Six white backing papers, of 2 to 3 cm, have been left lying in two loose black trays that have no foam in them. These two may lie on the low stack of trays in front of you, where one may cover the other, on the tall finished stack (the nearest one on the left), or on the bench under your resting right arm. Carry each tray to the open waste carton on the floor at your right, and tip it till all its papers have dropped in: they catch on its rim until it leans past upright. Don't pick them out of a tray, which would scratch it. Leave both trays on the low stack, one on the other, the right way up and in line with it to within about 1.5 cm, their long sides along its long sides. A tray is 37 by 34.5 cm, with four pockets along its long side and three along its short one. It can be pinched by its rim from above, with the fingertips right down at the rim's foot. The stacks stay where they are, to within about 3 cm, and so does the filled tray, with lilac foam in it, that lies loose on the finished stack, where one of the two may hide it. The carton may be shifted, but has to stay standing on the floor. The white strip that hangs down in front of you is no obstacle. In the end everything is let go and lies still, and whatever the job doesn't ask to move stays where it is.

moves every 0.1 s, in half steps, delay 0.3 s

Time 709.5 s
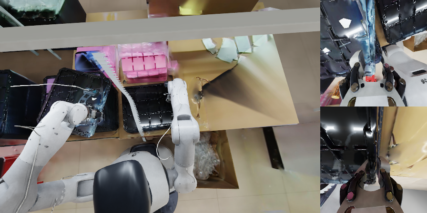C576 R519765321493600494599508513018e526660259 L412703289505598519597500475047e379632204

L500512496e510496498
L500514498e510496500
L498518498
L500518498
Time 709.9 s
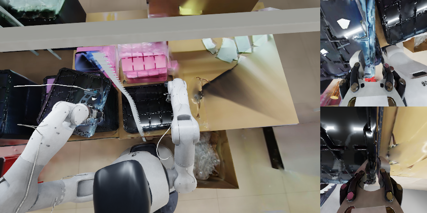C576 R519765321493600494599508513018e526660259 L413705289505598519597499476047e379632204

L500518496
L498518496
L498518498
L498518498
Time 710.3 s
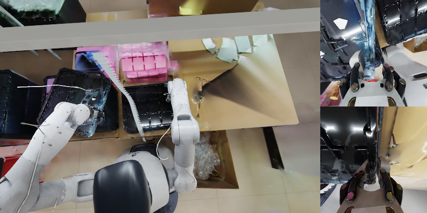C576 R519765321493600494599508513018e526660259 L413707289505598519597500476047e380632204

L500500500
L500500500500500500500
L500500500
hold
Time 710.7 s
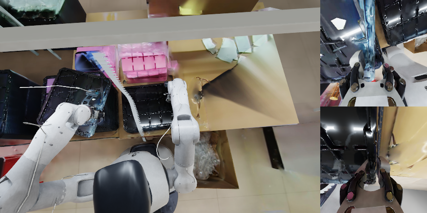C576 R519765321493600494599508513018e526660259 L413709289505598520597500476047e380632205

hold
hold
R500500500500500500522 L500504498500500500460
R500500500500500500522 L500504498500500500460
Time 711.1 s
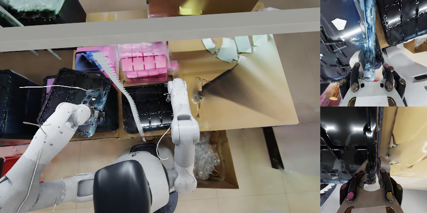C576 R519765321493600494599508513018e526660259 L413709289505598520597500476047e380632205

R500500500500500500518 L502504496498500500466
R500498500 L502504496498500500486
R508472498 L502488498500500502487
R516446498 L502474498500500504487
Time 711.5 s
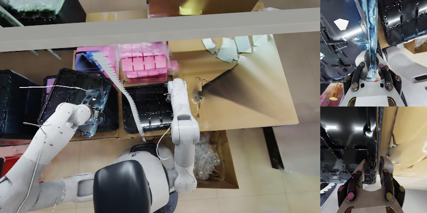C576 R519765321493600494599508513037e526660258 L413709290505598520597500476014e380632205

R564432495502502498500 L506454500502500508487
R610434489504502494500 L512442504504500510490
R620450484502502494500e570472467 L518452506504502508490
R602466483e570484473 L518466506504500506490
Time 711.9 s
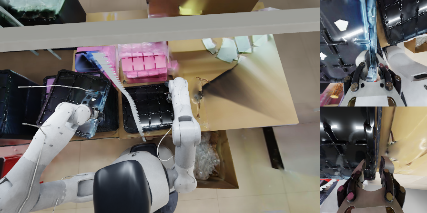C576 R521759321492600494599508513038e528658256 L413706289503598519597502476014e381631204

R570478487 L510484502
R554482491502502498500 L504492502
R530490496
R510496498 Le510496496
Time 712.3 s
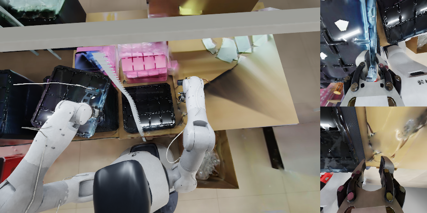C576 R544750318495600495599506513038e539653251 L416698289498598521597508477014e386629203

Le510496496
hold
hold
hold
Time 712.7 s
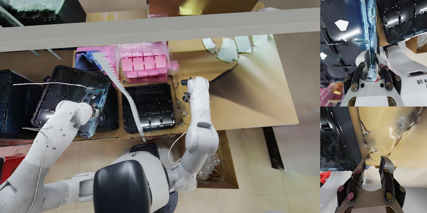C576 R547749318496600496599504512038e541652250 L416698289498598521597508477014e387629203

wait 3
L526500494500508500490
L554498487498514500490
L590498471498528500490
L607500459496538500490
L601500455496544500490
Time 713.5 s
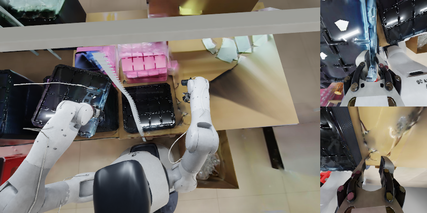C576 R547749317496600496599504512038e541652250 L420697288499598521596507473014e389628203

L587500457498544502490
L573502459496544502490
L565500461496544500490
L556500467496544500490
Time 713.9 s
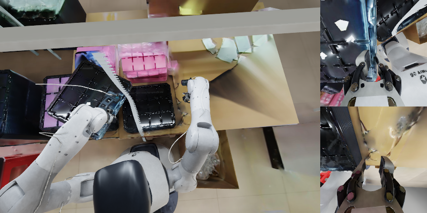C576 R547749317496600496599504512038e541652250 L440697281504598520584507447014e392628203

L552498469498544502490e512498506
L550498475498544500490e516498508
L550496481498542500490
L552496489496542500490
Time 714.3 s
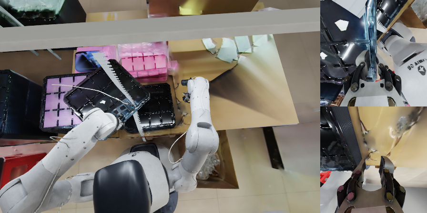C576 R547749317496600496599504512038e541652250 L451697274509598515563506423014e394628205

L554496491496544502490
L562512497498542500490
L570526501498542500490
L556574503496534500490
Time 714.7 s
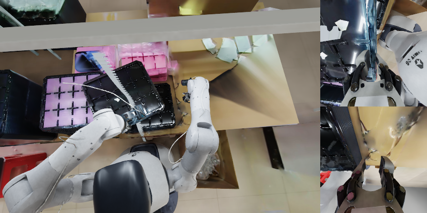C576 R547749317496600496599504512038e541652250 L461696271513599509537504407014e398628210

L540612505496526500490
L514640494496514502490
L502642492496504502490
L494642492
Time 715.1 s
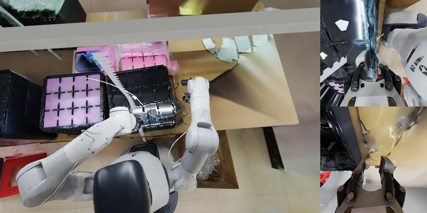C576 R547749317496600496599504512038e541652250 L473708272516599506513504401014e404629218

L494642492
L494624490
L494604492
L496576494
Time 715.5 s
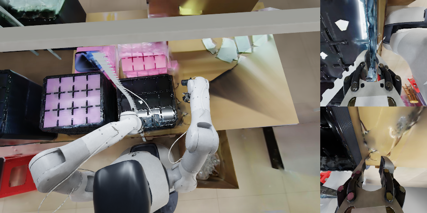C576 R547749317496600496599504512038e541652250 L474732272516599506511504401014e408632226

L494560494
L496532496
L496512496
hold
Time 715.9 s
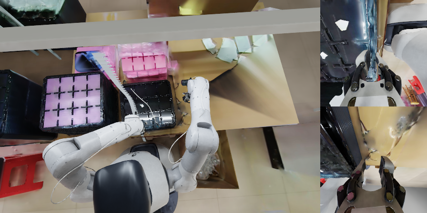C576 R547749317496600496599504512038e541652250 L474751272515599505511503401014e414637234

hold
L498514498492500500490
L498528496484498500490
L498530498488498502490
L500524500
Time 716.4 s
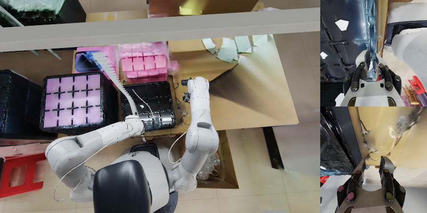C576 R547749317496600496599504512038e541652250 L474753271515599503511501401014e415639237

L498516500
L498512498
L498508498
L498504498
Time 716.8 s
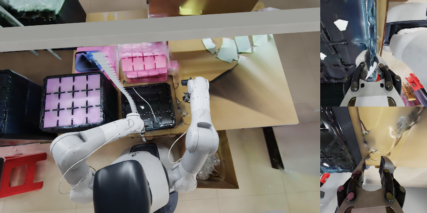C576 R547749317496600496599504512038e541652250 L474758271515599498512496401014e416641240

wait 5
R500500500500500500507 L498502498500500500527
R500500500500500500507 L498502500500500500527
R500500500500500500505 L500500500500500500522
L500500500500500500506
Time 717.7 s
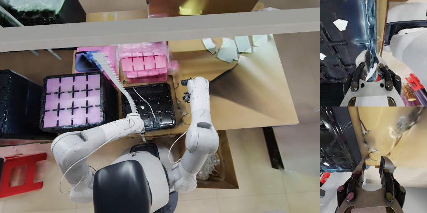C576 R547749317496600496599504512040e541652250 L473759271515599498512496401017e416642240

R474502500 L500474500
R450504499 L500450500
R406506501 L506406502506484492500
R380510500498498502500 L506378504510470486500
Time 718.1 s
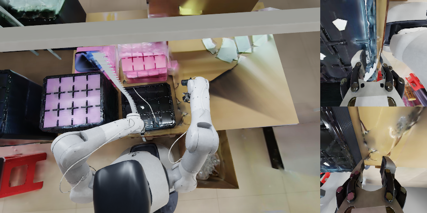C576 R547749317496600496599504512044e540652250 L473758271514599497512496401039e415641239

R388522500e474510514 L498364504514464484500
R412534499e488516518 L490368502514462486500
R446542497 L462378495514462486500
R472544496 L440388493514464484500
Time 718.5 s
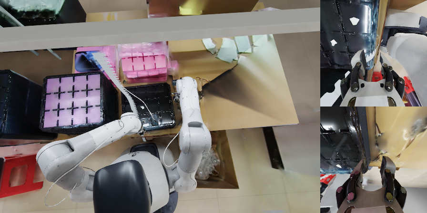C576 R527751318497600496599504512044e533652251 L473737271520598505529499404039e406634227

R492528496 L412410489512462484500e389502398
R494510498 L398424489512460484500
R496502500 L390434485512460484500
L390434485512460484500
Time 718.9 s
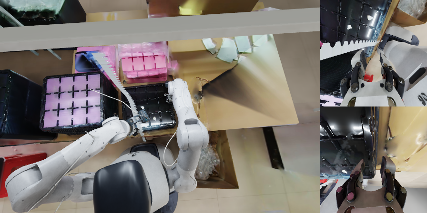C576 R520758318496600495599505513044e532654253 L461715270526594520554503416039e389630207

L392434485512462484500
L392434487512462484500
L414446489512468488500
L438458491510476490500
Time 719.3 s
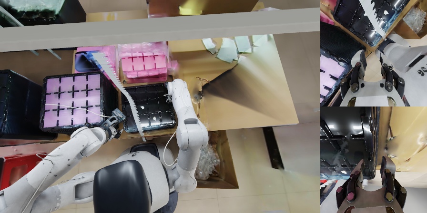C576 R520758318496600495599505513044e532655254 L439702268527590535576502435039e370638188

L470478494504490494500e472534484
L492492498e484516500
hold
L502496502
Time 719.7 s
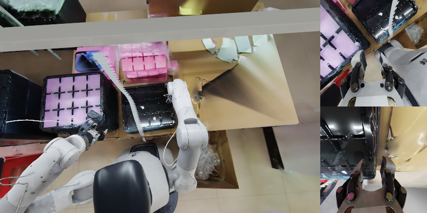C576 R520758317496600495599505513044e532655254 L425694266526586544586500449039e360647177

L502496502
L502496502
hold
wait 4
R498504500
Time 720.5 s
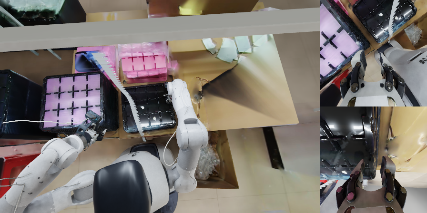C576 R520758317496600495599505513044e532655254 L425694266526586544586500449039e358649178

R496510500
R496508500
R496510498
R494512498
R496510498
R498510496
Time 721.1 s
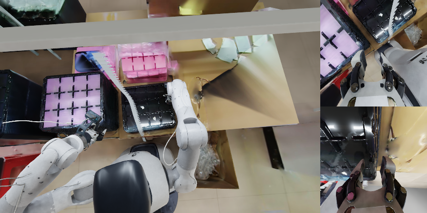C576 R519759318496600495599505513044e531655254 L425694266526586544586500449039e358649178

R500512496
R500510496
R500512496
R500514496
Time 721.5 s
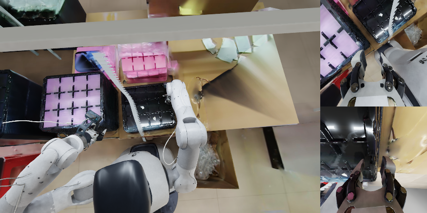C576 R518761318496600496599505513044e531656255 L425694266526586544586500449039e358649178

R500510496
R502510496
R502514496
R500512496
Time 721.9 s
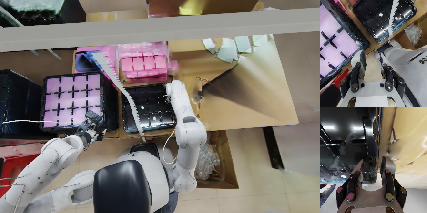C576 R518763318496600496599505513044e531657256 L425694266526586544586500449039e358649178

R500500500
hold
R500500498
hold
hold
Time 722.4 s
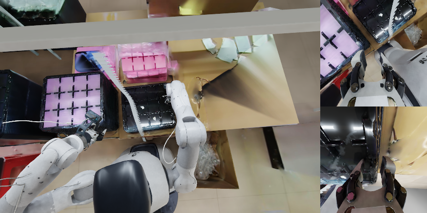C576 R518763318496600495599505513045e531657256 L425694266526586544586500449039e358649178

R500502498500500500460
R500504498500500500460
R502504498500500500467
R502504496500500500483
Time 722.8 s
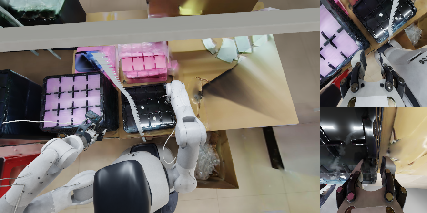C576 R518763318495600495599505513039e531657256 L425694266526586544586500449039e358649178

R502488496500500500483
R502472496498500500483
R506454500
R506442506
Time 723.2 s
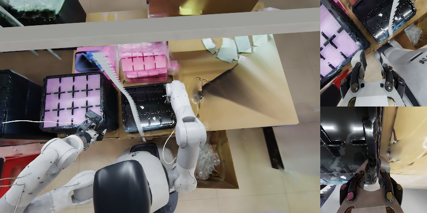C576 R518763318496600496599505513018e531656255 L425694266526586544586500449039e358649178

R508452506
R508466504
R508482502e516494492
R506490502e514498496
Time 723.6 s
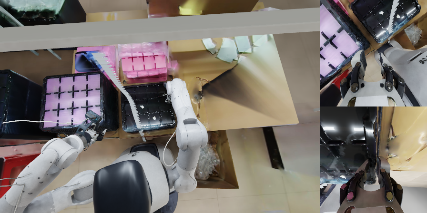C576 R519754318496600495599505513018e532654253 L425694266526586544586500449039e358649178

R500496502
hold
hold
hold
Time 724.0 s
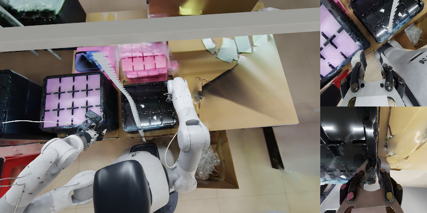C576 R520753318496600495599505513018e534653252 L425694266526586544586500449039e358649178

R530490490500504500490
R558484481500506498490
R607476461498514496490
R635472448496520496490
R651466440498524496490e591478435
R649466440502524496490e595484429
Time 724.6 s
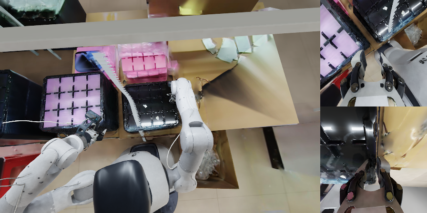C576 R527750315497600495599504510018e537651249 L425694266526586544586500449039e358649178

R643468438504524500490
R643470434506524498490
R643474428506522496490
R639476422506520496490e563500413
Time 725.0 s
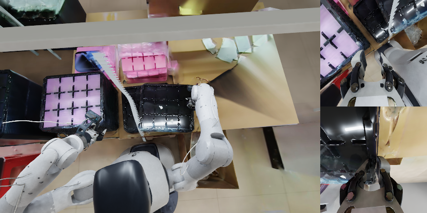C576 R556744304499600495600501495018e552647237 L425694266526586544586500449039e358649178

R635482414506514496490e559506411
R627486408506510496490
R619492398500504494490
R616498390498500492490
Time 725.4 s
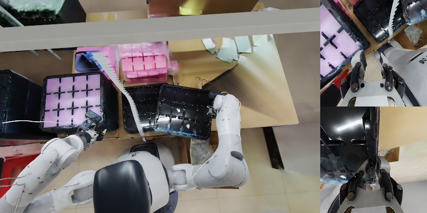C576 R588739288503600500598497481018e564646220 L425694266526586544586500449039e358649178

R608510379494492492490
R602516375490488494490e523516430
R594528373486484496490e527522440
R592534373484482496490
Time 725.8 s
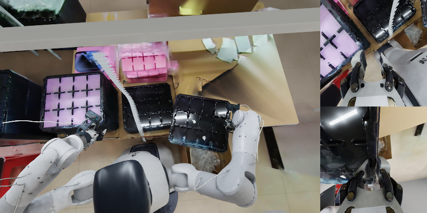C576 R612738267509600499598491484018e570647205 L425694266526586544586500449039e358649178

R592546375480482496490
R590556379478480498490
R591572391476484500490
R595582401476488500490
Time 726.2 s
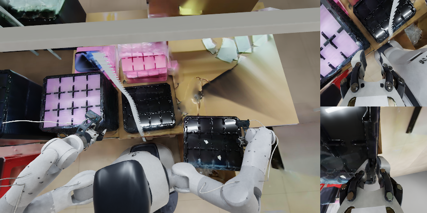C576 R632744242515598488599485500018e575652197 L425694266526586544586500449039e358649178

R599598419478494498490
R599606433480500496490
R595614439484506492490
R593616439488508490490
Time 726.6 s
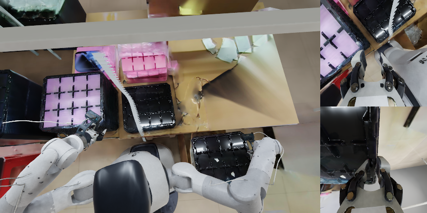C576 R651760223518595474598484513018e585663198 L425694266526586544586500449039e358649178

R587618431492510484490
R583618425496514480490
R567610417502514476490e522578536
R559600415506514472490e513566548
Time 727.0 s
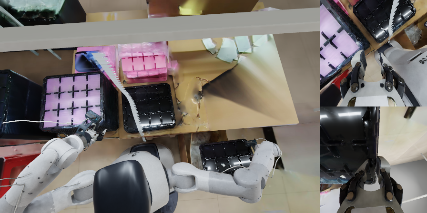C576 R670783212525591467597477510018e596680204 L425694266526586544586500449039e358649178

R537570408504514474490
R521552416504514474490
R503528432506514474490
R487520442508516476490
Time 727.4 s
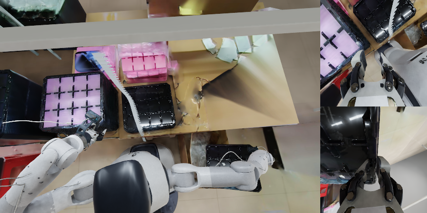C576 R681804199537588471592460497018e600694211 L425694266526586544586500449039e358649178

R477500452504516476490
R477484458502516474490
R466468470500516474490
R462458473494516472490
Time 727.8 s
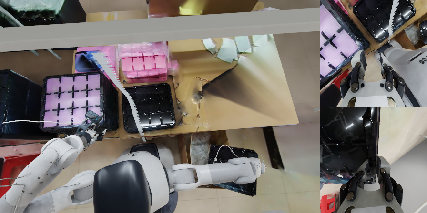C576 R682808189551581472581443483018e599694215 L425694266526586544586500449039e358649178

R454442489490514472490e477458552
R446434501488514472490e471458566
R442408523476508468490
R433398545470506468490
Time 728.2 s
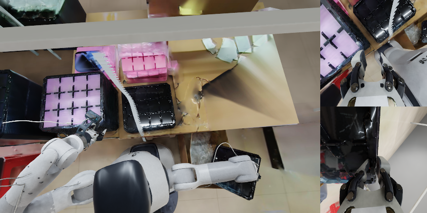C576 R677800184562570465566429476018e597688219 L425694266526586544586500449039e358649178

R427398579468500470490
R423402595464498472490e431472601
R419412609462494475490e412492625
R416420615460490477490
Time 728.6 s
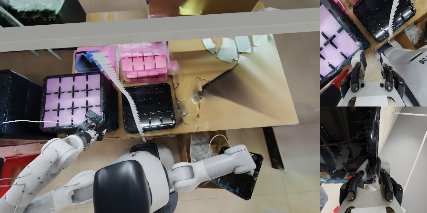C576 R664778192575542449542410488018e587679234 L425694266526586544586500449039e358649178

R410430613458492479490
R406434611456492477490
R409434603452494477490e320576614
R413434593452496477490e317590584
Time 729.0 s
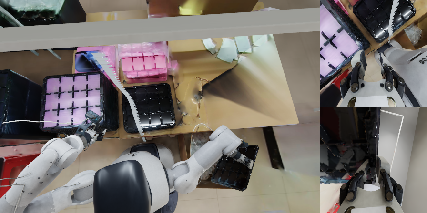C576 R647760213581514443526404513018e566679256 L425694266526586544586500449039e358649178

R425428585452498473490
R431422575454500469490
R439414563456504467490
R441410557458506465490
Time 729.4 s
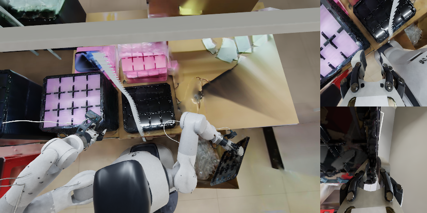C576 R629746232580483443511410543018e536692273 L425694266526586544586500449039e358649178

R447406547462506463490e424572491
R449404541464508464490e436570487
R454396531465510460490
R456392523467512460490
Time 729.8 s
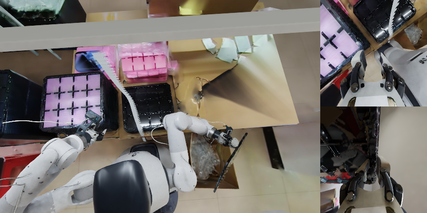C576 R616729242570450449495426567018e518705275 L425694266526586544586500449039e358649178

R468412512474510468490
R476430508480508474490e480556484
R486462502490504486490e488538490
R494484502496500494490
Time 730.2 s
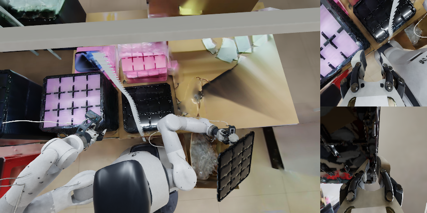C576 R608710247550424458485445582018e510716272 L425694266526586544586500449039e358649178

R498494502
R498496500
R498496500
R500496500
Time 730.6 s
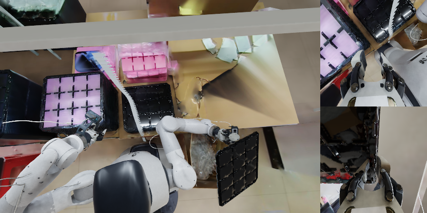C576 R606706247545420460484449584018e508721271 L425694266526586544586500449039e358649178

R500496500
R498496500
R498496500
R500496500
R500496500
R498496500
R498496500
R500496500
hold
R498496500
R498496500
hold
hold
R500496500
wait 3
R520484512504502508490
R538470523510502518490
R557450539524502530490
R569440549531502542490
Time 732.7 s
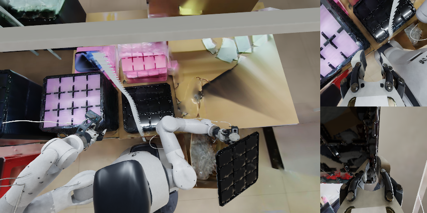C576 R607705248546421460486449585018e508717271 L425694266526586544586500449039e358649178

R561426559535498546490
R547422559535496546490
R529420560537494545490
R519420558539492543490e515352452
